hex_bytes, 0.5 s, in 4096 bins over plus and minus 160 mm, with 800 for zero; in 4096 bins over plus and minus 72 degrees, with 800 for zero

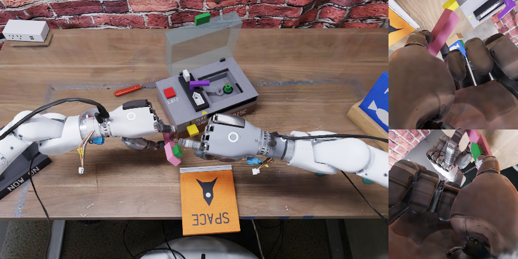R -6 683 381, -60 67 44, 67 72 -17, 34, tips -61 -143 234, -58 -185 235, -28 -145 134, -8 -148 132, 10 -153 129. L -66 758 442, 50 83 25, 70 -56 44, 15, tips -64 154 216, -64 178 217, -32 146 134, -10 144 129, 6 152 117. Camera 880, 0 85 53, 100 0 0

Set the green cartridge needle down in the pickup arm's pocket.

77D8249E68318268339DE800800800800800800800800800800800800800800800800800800800800800FFF800800800800800800800800800800800800800800800
